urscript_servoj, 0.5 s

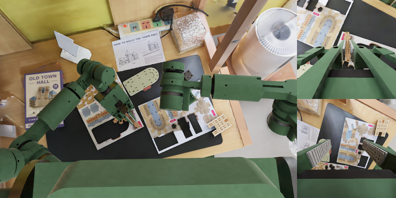R joints 146 -101 0 71 47 -94 -42, 372 -112 161, 13 -16 -98, -81 -58 -2, 83. L joints -101 -109 122 -61 -19 83 102, 284 75 34, -32 -36 -88, -71 70 -3, 10. Camera 69 10 1160, 26 -1 -97, -2 -100 0
servoj([2.5405, -1.7591, 0.0015, 1.2441, 0.8212, -1.6381, -0.7257]) # right
rq_move(7) # right
servoj([-1.7591, -1.9041, 2.1313, -1.0562, -0.3295, 1.4548, 1.7730]) # left
rq_move(224) # left

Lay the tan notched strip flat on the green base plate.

rq_move(1) # right
servoj([-1.7318, -1.9111, 2.0733, -1.0988, -0.3023, 1.3953, 1.6514]) # left
rq_move(231) # left
